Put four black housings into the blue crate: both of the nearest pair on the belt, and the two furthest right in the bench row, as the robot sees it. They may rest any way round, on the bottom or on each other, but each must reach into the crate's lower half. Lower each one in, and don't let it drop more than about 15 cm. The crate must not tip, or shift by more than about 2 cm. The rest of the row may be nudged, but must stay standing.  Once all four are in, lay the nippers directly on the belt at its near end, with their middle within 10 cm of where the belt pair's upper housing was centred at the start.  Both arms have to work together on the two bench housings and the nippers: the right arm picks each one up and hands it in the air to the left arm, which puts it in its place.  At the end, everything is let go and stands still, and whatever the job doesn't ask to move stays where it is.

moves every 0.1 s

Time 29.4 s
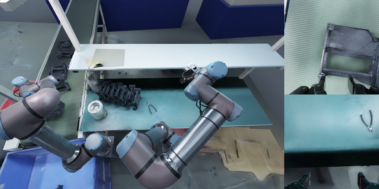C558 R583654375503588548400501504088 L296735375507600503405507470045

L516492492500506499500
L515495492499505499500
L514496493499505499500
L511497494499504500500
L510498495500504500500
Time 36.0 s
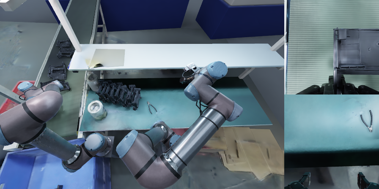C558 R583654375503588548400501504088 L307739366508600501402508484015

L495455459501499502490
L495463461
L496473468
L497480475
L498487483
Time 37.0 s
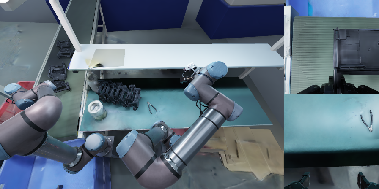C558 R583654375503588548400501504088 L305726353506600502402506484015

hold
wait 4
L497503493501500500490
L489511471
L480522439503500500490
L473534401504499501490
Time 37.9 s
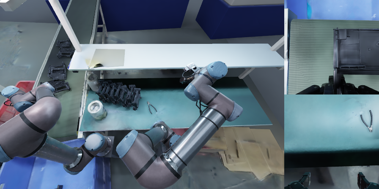C558 R583654375503588548400501504088 L303727346506600503402506484015

L473546364505499501490
L480539384504499501490
L489545364504499502490
L496533399503499501490
L506539378503499502490
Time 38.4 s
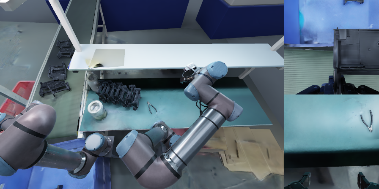C558 R583654375503588548400501504088 L297739310505600507402506483015

L518543363504498503490
L518535388503499503490
L530537380503499503490
L539535386502499504490
L543533394502499504490
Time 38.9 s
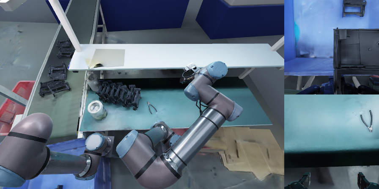C558 R583654375503588548400501504088 L303750273501599510402503482015

L539527415502499503490
L529519443
L518512466
L510507483
L505504492
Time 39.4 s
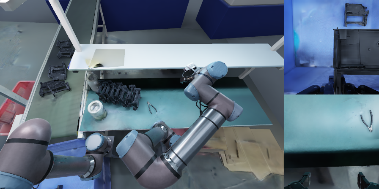C558 R583654375503588548400501504088 L310755256499599512402501481015

L502502497
L501501499
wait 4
L497503500
L490510498
L479521496
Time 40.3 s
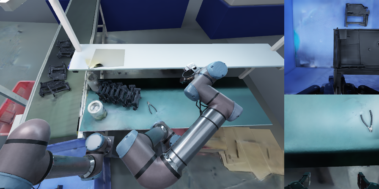C558 R583654375503588548400501504088 L310757255499599512402502481015

L465536492
L454554489
L445573485
L441593482
L441612480
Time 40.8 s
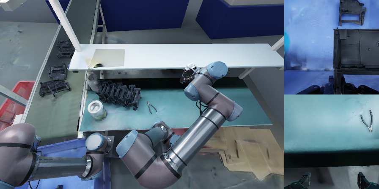C558 R583654375503588548400501504088 L297774252499599512402502481015

L455591484
L460604482501500501490
L468617481
L474635480
L482610484
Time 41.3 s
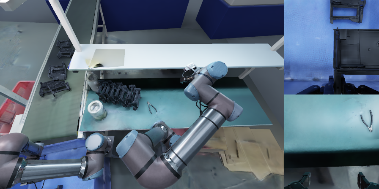C558 R583654375503588548400501504088 L285808247499599513402501481015

L491618484
L501622485
L509629486
L510602489
L516598490
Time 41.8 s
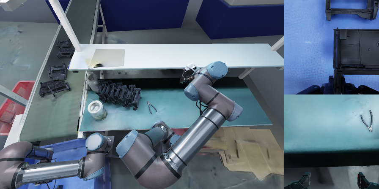C558 R583654375503588548400501504088 L284844242499599513402501481015

L519589492501500501490
L520580493
L518563495
L513543497
L508525498
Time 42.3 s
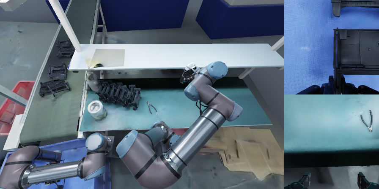C558 R583654375503588548400501504088 L290865241498599514402501481015

L504513499
L501506499
L500502500
hold
hold
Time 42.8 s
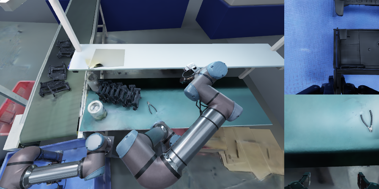C558 R583654375503588548400501504088 L291868240498599514402500481015

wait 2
R498501501
R494505506499500501500
R486512512497500502500
R476520520495501504500
R464529528493501505500
R450537534491502505500
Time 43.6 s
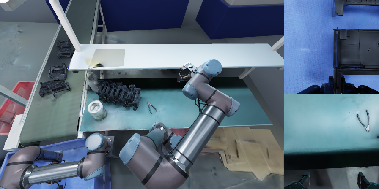C558 R577658379501589545400499504088 L291867240498599514402500481015

R436545539490502505500
R420552541489502504500
R405558540489503503500
R391563535490503501500
R412550525493503500500
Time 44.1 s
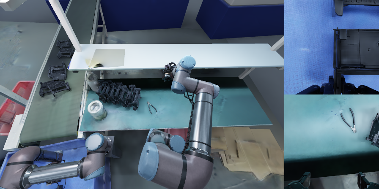C558 R554674392498594535400495507088 L290867241498599514402500481015

R404552517494503499500
R396554509495503498500
R384558501496503497500
R406547498498502498500
R403548490499502497500
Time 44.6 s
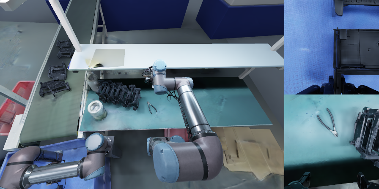C558 R523689395501595530401497510088 L290867241498599514402500481015

R405547483500502497500
R404547477501502497500
R408545473502502497500
R422538473502502498500
R441529477
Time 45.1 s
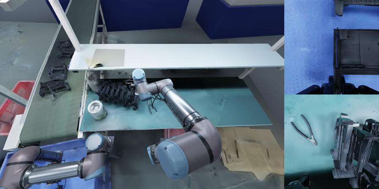C558 R498701390504595531401500512088 L290867241498599514402500481015

R462519484
R478512490
R489507495
R495504497
R498502499
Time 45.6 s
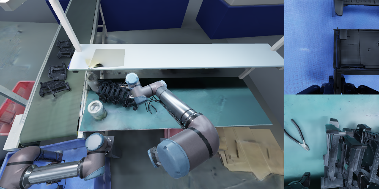C558 R489706386504595532401500513088 L290867240498599514402500481015

hold
hold
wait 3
R500501500500500500460 L500500500500500500530
R500502500500500500460 L500499500500500500530
R500505500500500500460 L500499500500500500530
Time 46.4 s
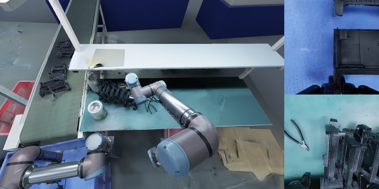C558 R489706386505595532401500513080 L290867241498599514402500481017

R501509500 L500498500500500500530
R501514500500500500469 L500496500500500500526
R502518501500500500483 L500494500500500500511
R502520501500500500495 L499488500
R502522502500500500495 L499483499
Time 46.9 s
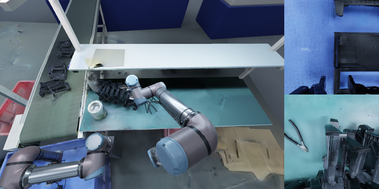C558 R489710386505595532401500513043 L291866241498599514402500481045

R502522504 L499479499
R501522505 L499477500
R501522506 L499475500
R501522507 L499475500
R501522507 L499474500
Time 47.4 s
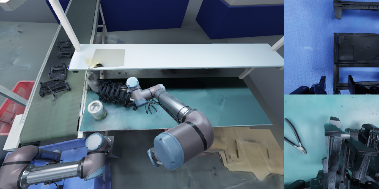C558 R489717387505595532401500513043 L291860241498599514402500481045

R501522507 L500474500
R501522507 L500474501
R501522507 L500474501
R501520507 L501474502
R501519507 L501474502
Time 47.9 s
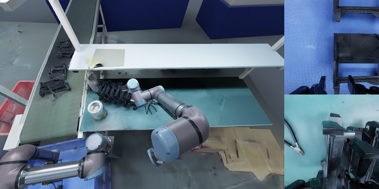C558 R490724390505595532401500513043 L291852241498599514402500481045

R501514505 L502474503
R501511504 L502474504
R501507502500500500460 L503474505500501500500
R501504501500500500460 L503475506
R500502501500500500460 L504475506
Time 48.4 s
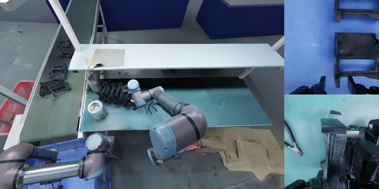C558 R490727391505595532401500513035 L292845242498599514402500481045

L504476507
R500500501500500500472 L505476507501501500500
R500500500500500500482 L505476508
R500500500500500500483 L506476509
R500500500500500500483 L506477510501501499500
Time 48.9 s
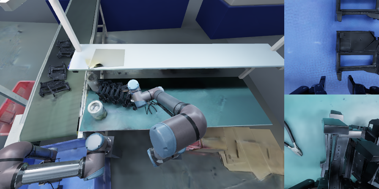C558 R490727391505595532401500513018 L293838244498599515402501482045

R505496500 L507477510
R509493499 L507477511501502499500
R519485498 L510471514
R527478497 L513465518501503500500
R528465495 L519450526502503499500
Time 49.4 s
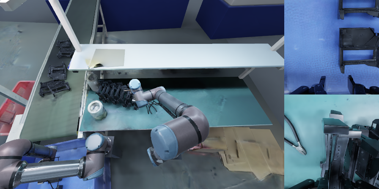C558 R494724390505595532401501513018 L296830248499599515401502484045

R527455494 L524437532502504499500
R519445493 L528426538503504499500
R512455494 L523441531502504499500
R505450495 L524438532503504499500
R501447494 L526435534503504499500
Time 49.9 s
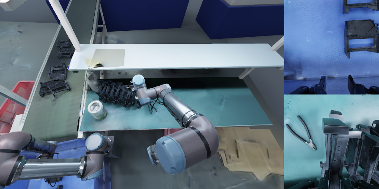C558 R499713389505595531401501513018 L303814256501598517401503488045

R498440494 L528428537503504499500
R497435493 L531421541503505498500
R497448494 L524438532502504499500
R497447494 L526437533502504499500
R497445494 L527435534502504499500
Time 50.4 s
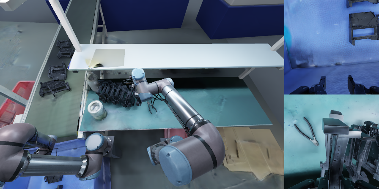C558 R498695387505595531401501513018 L311791268503598520400505493045

R497440493 L529428537503504498500
R497440493 L530425539503505498500
R497442493 L530425539503505498500
R497450494 L527434534503504499500
R498457495 L524442530502504499500
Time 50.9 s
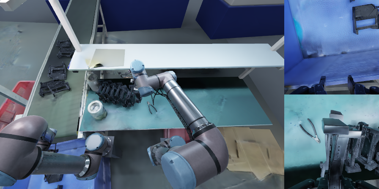C558 R497679385505595531401501513018 L319770279506597523400506498045

R498466496 L519455523502503499500
R499474496 L515465518
R499482497 L511477512
R500488498 L507486508
R500492498 L504492504
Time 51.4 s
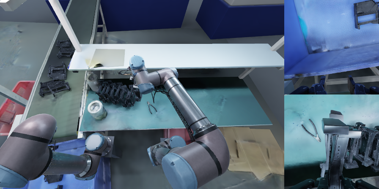C558 R497672385505595531401501513018 L323760284507597524400507500045

R500495499 L502496502
R500496499 L501498501
R500497499
R500497499
R500498499
